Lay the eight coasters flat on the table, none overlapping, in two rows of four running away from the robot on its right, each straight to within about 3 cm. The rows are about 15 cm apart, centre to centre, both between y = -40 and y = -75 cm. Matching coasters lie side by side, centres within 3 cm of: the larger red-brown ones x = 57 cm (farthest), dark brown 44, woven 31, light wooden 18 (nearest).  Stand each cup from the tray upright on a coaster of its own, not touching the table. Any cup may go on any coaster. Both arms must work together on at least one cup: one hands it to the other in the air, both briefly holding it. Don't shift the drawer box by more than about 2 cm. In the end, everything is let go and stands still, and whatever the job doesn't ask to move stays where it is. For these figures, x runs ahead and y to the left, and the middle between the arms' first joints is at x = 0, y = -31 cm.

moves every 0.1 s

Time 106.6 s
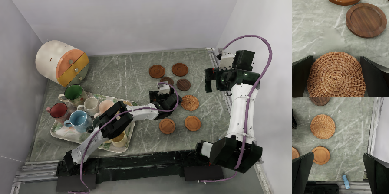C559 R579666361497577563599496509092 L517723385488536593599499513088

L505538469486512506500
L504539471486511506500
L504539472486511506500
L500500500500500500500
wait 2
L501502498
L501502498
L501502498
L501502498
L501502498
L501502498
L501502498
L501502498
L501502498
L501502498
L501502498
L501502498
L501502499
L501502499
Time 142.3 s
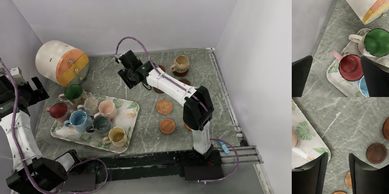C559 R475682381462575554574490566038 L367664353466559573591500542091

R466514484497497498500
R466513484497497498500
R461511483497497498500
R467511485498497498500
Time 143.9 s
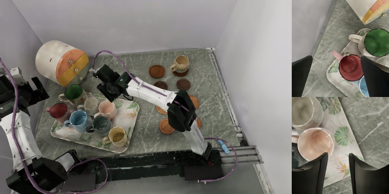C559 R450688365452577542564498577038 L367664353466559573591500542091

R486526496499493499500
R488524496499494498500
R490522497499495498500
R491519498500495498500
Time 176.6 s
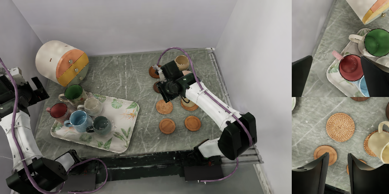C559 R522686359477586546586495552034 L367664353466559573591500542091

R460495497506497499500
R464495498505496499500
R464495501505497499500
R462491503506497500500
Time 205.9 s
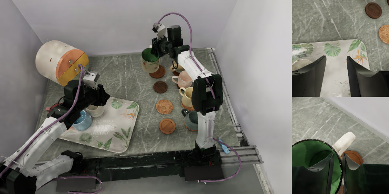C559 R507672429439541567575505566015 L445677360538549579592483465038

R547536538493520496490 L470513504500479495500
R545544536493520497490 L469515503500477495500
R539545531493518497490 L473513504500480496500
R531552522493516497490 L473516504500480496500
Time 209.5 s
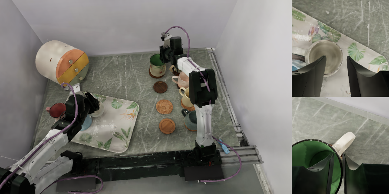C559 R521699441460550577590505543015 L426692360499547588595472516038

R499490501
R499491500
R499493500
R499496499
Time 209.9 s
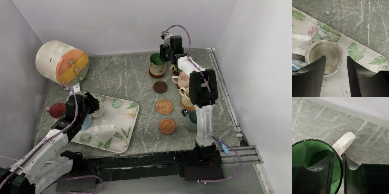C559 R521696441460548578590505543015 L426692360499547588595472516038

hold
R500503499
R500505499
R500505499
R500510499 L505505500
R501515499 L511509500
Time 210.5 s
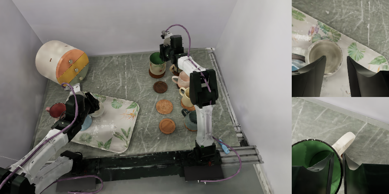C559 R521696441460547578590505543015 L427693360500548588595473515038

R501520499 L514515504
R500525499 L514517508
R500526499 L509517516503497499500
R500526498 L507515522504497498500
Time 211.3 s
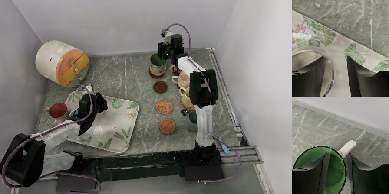C559 R520691443458540581589503545034 L433706367500549587596474514038

R508507482489504498500 L500501503
R510499478488505498500 L498500502501498498462
R512496478486507497500 L498500502501498498462
R511507480485507497500 L499499502501499498474
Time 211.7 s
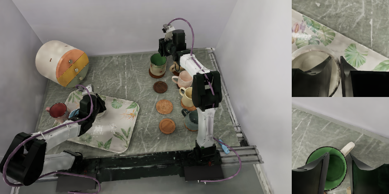C559 R521680440458538582590504544034 L434707367500549587595474515013

R514499479485508497500 L502477503502499499488
R517495476484509497500 L502459506502499499488
R525502467482510496500 L508447507502502499488
R530508459483510496500 L513434512504505498490
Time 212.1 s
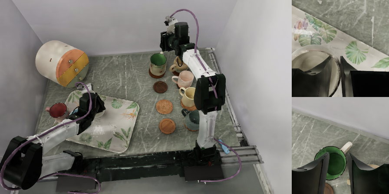C559 R523667436461539583591504541034 L433703366500553585596475516013

R535519453483510496500 L518428515507509497490
R532534461482509496500 L516443511506508498490
R534544463480510496500 L525456511506510499490
R533550464479510496500 L534465512505510499490
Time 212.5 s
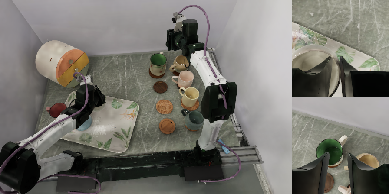C559 R530658427465539585593504536034 L438693368506553585596474510013

R536554457478511496500 L546466516506512499490
R532548462480510497500 L541465518507509498490
R533540462482510497500 L542466521508508497490
R532537461483510497500 L542467522509507497490
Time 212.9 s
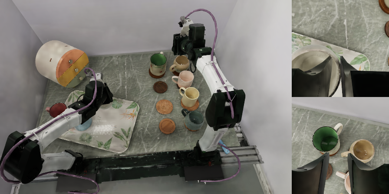C559 R538658418470542586595505531034 L449692371514555582597475501013

R535542456481511497500 L549468524509508497490
R531545462480510497500 L542468522509507496490
R531544462480510497500 L542465523510506495490
R531545461480510497500 L543462525511506494490
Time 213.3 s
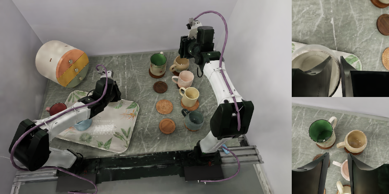C559 R545655409475543587597505525034 L460693374519557580597476494013

R535549455478510498500 L552461528511507494490
R530547460479509498500 L547462524511507494490
R530543461480509498500 L547463524511507494490
R529544459479509498500 L547463524511507493490
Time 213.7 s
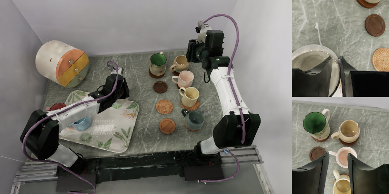C559 R553653400481545587598505519034 L472693378524557578596476488013

R532547455478509498500 L553462526511508493490
R528548460478509498500 L547463523511508493490
R528546460479508499505 L548462522510508494490
R527546459478507499505 L549462522510508494490
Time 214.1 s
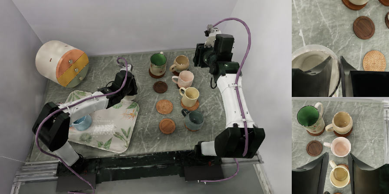C559 R561651391487547587599506511037 L483693382530557577595475481013

R531547455477508499500 L555461525510509494490
R526546460478507499500 L548464519509509494490
R523545460478505500500 L546468516508509495490
R523545459478505500500 L546469516507509495490
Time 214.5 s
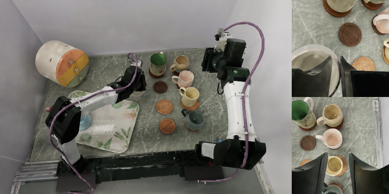C559 R569649382495549587600504503038 L496692387536555575593474474013

R527546455477506501500 L552467519508510495490
R522546461477505501500 L546467516508509495490
R520544460477504502500 L546467514508510495490
R520543459477504503500 L547468513507510495490
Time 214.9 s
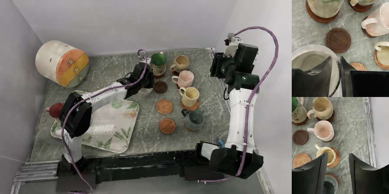C559 R577649372502552586600502497038 L507693391542555572591473468013

R525541455477506504500 L552467517507511495490
R525537454477509504500 L555473517507512495490
R522534456477511504500 L554479514507514495490
R517532462477510505500 L548481511507514496490
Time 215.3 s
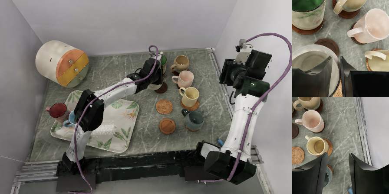C559 R585649362510556582599501487038 L521695396549554569587473460013

R512533472479508505500 L534489507506513496490
R508534480480505505500 L521491505507511496490
R504536486481503505500 L513490503507509495490
R503535489483502505500 L511486505508508493490
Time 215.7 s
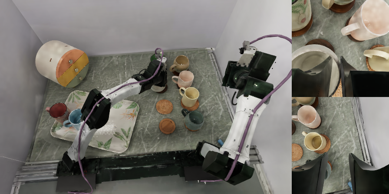C559 R587649358513559579599501483038 L526702396553557563584473453013

R504533490484502505500 L510487507509506493490
R504533491484502505500 L511485508509504493490
R504532492485502505500 L511483510509503493490
R502527494487502504500 L511481511509502493490
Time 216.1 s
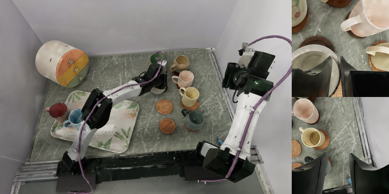C559 R588654357513566574598501482038 L526706395555557561583473451013

R500518494491501503500 L510480511509502493490
R498510494495500502500 L510481510509502493490
R497505497 L509482510509502493490
R498502499 L509480510509502493490
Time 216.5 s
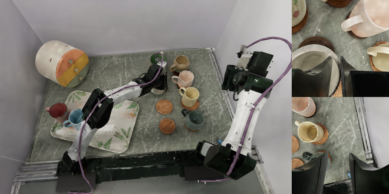C559 R588657356513571569598501481038 L527708395556556562582473450013

L509479509508502494490
L508479508507502495490
L507479508507502495490
L507480508507502495490
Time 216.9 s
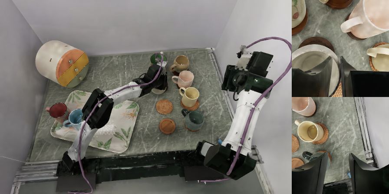C559 R588657356513571569598501481038 L527707395556555562582473450013

L507480508507502495490
L507480508506502495490
L506482507505501496490
L504485505504500496490
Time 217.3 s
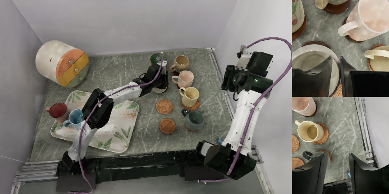C559 R588657356512571569598501481038 L528705396559551563580473447013

L502488505503500497490
L502489504
L500492502
L500494501
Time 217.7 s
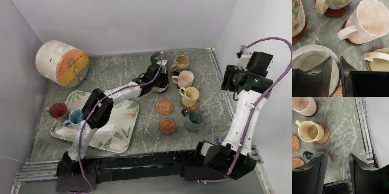C559 R588657356512571569598502481038 L528704397559549564580472447013

L501494500
L501494499
L501494499
L501494499
L501495500
L501495500
L501495500
L501495500
L501495500
L500495500
L500495500
L500495500
L500495500
L500501500
L500506500
L500506500
L500506500
L500507500500500500522
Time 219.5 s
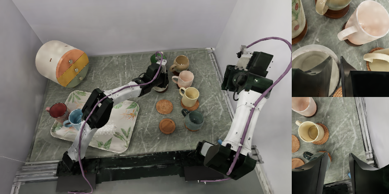C559 R588657356512571570598502481038 L529704398560548564580472447013

L500508499499500500522
L500508499499500501521
L497512497498500502500
L495517495496500504500
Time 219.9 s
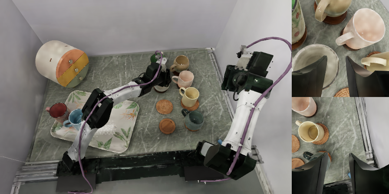C559 R588657356512571570598502481038 L530701399561544566579471446034

L495517495496500504500
L500500500500500500500
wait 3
L496509498498500502500
L493519497496499504500
L488503494496498505500
L483487491495497505500
L478469489495495505500
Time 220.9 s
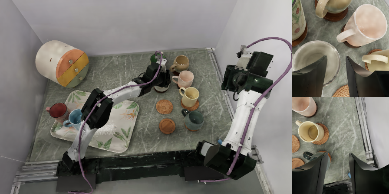C559 R588657356512571570598502481038 L528701397560547565580472446034

L476453489496494504500
L469448487497493504500
L462453486496492505500
L455474484495492506500
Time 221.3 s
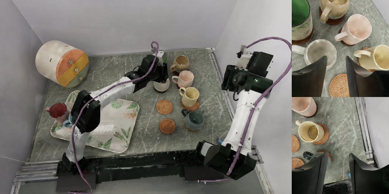C559 R588657356512571570598502481038 L522681393558546567581472448034

L448495482494491506500
L444514481493491507500
L457522487493492507500
L461519488494493506500
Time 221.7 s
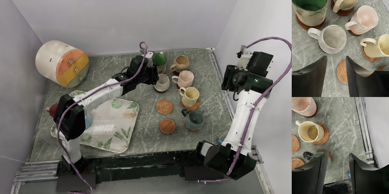C559 R588657356512571570598502481038 L509679387553551568585473454034

L461513488495493505500
L453513483495493505500
L460508488497493503500
L459506488498493503500
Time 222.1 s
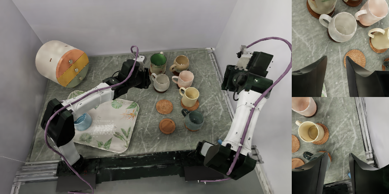C559 R588657356512571570598502481038 L498680382549554568587474458034

L460509487497493503500
L455514484496492504500
L462512489497493504500
L462510489497493504500
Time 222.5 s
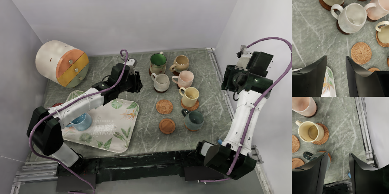C559 R588657356512571570598502481038 L487680377546555570589474462034

L460512487496493504500
L453517483495493505500
L459517486495493505500
L460516485495494505500
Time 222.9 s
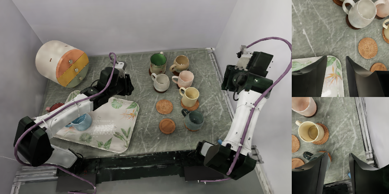C559 R588657356512571570598502481038 L475679372542555572591475467034

L460517484494494506500
L454522480493494507500
L460521483493495507500
L461520482493496506500
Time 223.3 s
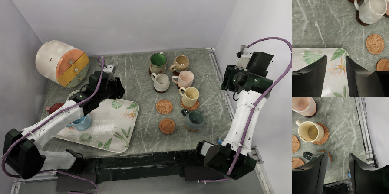C559 R588657356512571570598502481038 L464679368537556574593475472034

L460521481493496507500
L454524478492496507500
L462523480492497507500
L464521479492498506505
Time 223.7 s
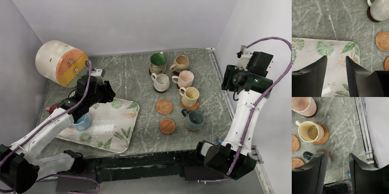C559 R588657356512571570598502481038 L452679363531556576595477478034

L464523478491498507505
L457526475490498507500
L463524478490498507500
L465523478491499506500
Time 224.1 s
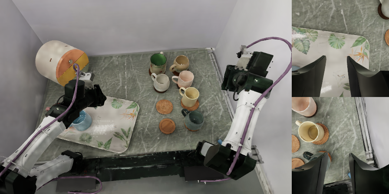C559 R588657356512571570598502481038 L440679358526558577596478484038

L465525476490499506500
L460528474489499506500
L466525477489499505500
L469526477489500505500
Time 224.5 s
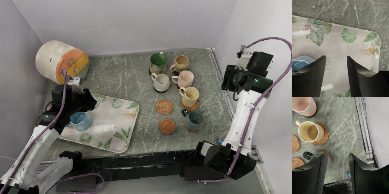C559 R588657356512571570598502481038 L428680353521559578597480489038

L471529477488501505500
L469532475488500504500
L473529478489500504500
L483531481489501503500
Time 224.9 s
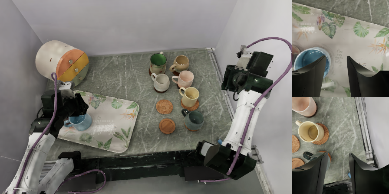C559 R588657356512571570598502481038 L418683348515561578598483494038

L491532484489501503500
L494534486488500502500
L494532488489499502500
L493527490490498502500
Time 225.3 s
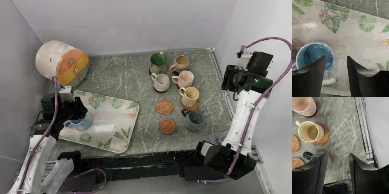C559 R588657356512571570598502481038 L416688346514564575599484495038

L493525491491498502500
L492524492491498502500
L491524492491498502500
L491524492491497502500
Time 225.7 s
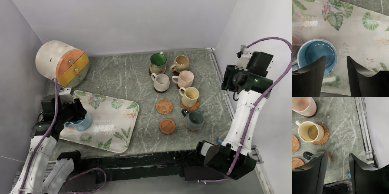C559 R588657356512571570598502481038 L415690345512566574599485497038

L494521493492498502500
L497519494493499501500
L497516495493499501500
L497516495493499501500
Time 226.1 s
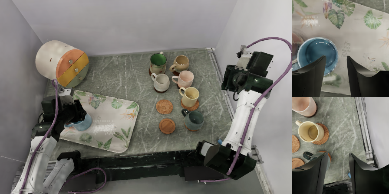C559 R588657356512571570598502481038 L414692344511566574599485498038

L497515496493499501500
L497515496493499501500
L497514496494499501500
L498511496495500501500
L498508497496500501500
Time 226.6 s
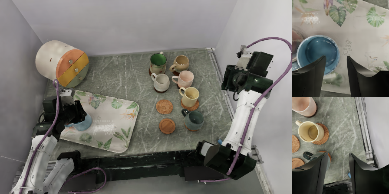C559 R588657356512571570598502481038 L414694344511569572599486499038

L499504498
hold
hold
L500498499
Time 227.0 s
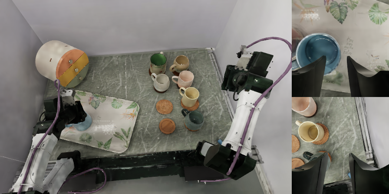C559 R588657356512571570598502481038 L413696343510571570599486500038

L501498500
L501498500
L500498500
L500498501
hold
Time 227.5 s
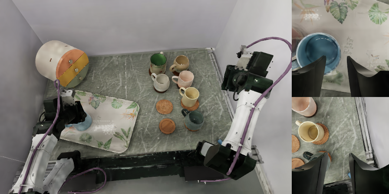C559 R588657356512571570598502481038 L413696343510571570599486500038

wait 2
L504505504
L507511507
L509521509
L510527511
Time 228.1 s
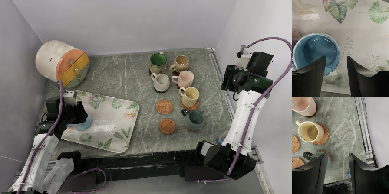C559 R588657356512571570598502481038 L415699343511571569599487498038

L508530513502498499500
L508529516504498499500
L506517515505498499500
L504504514507498499500
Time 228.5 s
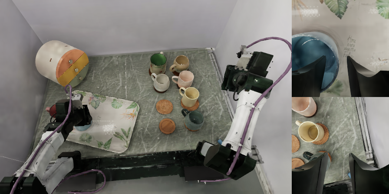C559 R588657356512571570598502481038 L416709345510574567599487499038

L503495512506498498462
L502497508504498498462
L502498505503499498474
L503500503502499498493
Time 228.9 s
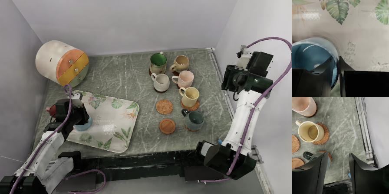C559 R588657356512571570598502481038 L416708346509571569599488500008

L503500503502500498493
L503500503501500498493
L506484497
L508467492
